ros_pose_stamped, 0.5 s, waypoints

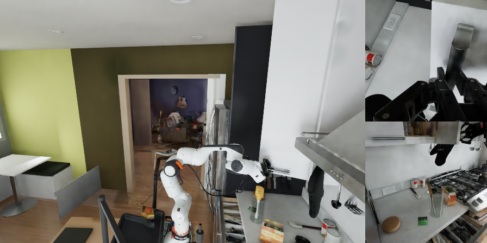R 596 -9 534, 83 47 -32, 18 31 93, 20. Camera 20 -1106 1117, -2 97 -22, 100 2 0
pose: {position: {x: 0.5964, y: -0.0085, z: 0.5338}, orientation: {x: 0.344, y: 0.735, z: 0.476, w: 0.339}}
gripper: {position: 0.0201}

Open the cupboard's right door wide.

pose: {position: {x: 0.5802, y: -0.0530, z: 0.5359}, orientation: {x: 0.306, y: 0.730, z: 0.493, w: 0.360}}
gripper: {position: 0.0000}
